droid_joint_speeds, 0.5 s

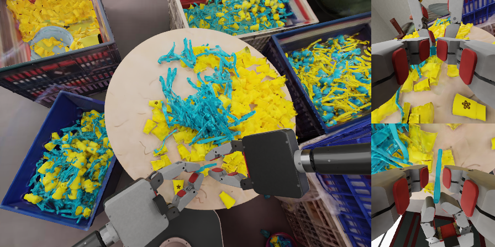R joints -66 83 -134 91 41 -79 -55, 417 -128 83, 5 51 -86, -98 -13 -14, 32. L joints -76 -100 127 -84 -60 22 106, 403 -80 110, 48 -84 -26, -84 -35 -43, 16. Camera 393 9 668, 27 -10 -96, -7 -99 9

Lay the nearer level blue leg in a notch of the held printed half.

[-0.01, 0.01, 0.00, -0.01, -0.01, 0.01, 0.00, 0.70, -0.01, 0.00, -0.04, 0.06, -0.23, -0.01, 0.09, 0.85]
